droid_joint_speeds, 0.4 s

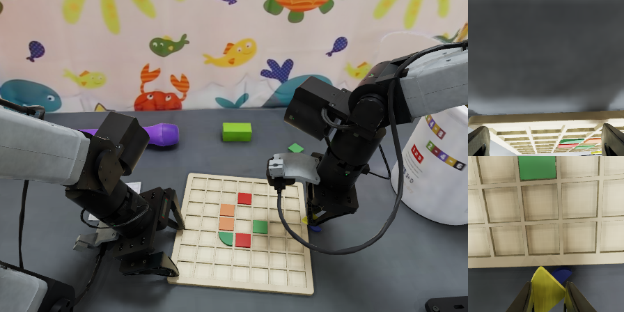R joints 50 95 57 -47 -7 -27, 177 -72 51, -3 14 -99, 97 -23 -6, 22. L joints -22 73 23 -29 31 -108, 145 159 21, -3 -53 -85, 99 -12 4, 80. Camera -151 123 521, 70 -11 -70, -9 -99 6

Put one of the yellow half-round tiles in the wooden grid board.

[0.08, 0.25, 0.29, -0.10, 0.13, 0.77, 0.82, 0.00, 0.00, 0.00, 0.00, 0.00, 0.00, 0.18]
